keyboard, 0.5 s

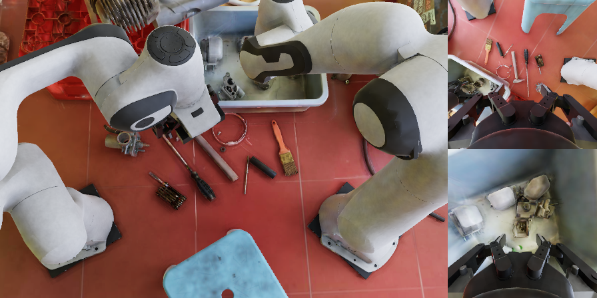R 141 1084 559, 0 100 0, 95 -1 -30, 71. L -58 880 313, 1 100 0, -84 1 -55, 85. Camera 1185, 2 96 28, 100 -2 0

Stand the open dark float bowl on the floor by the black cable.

R> d1 f48
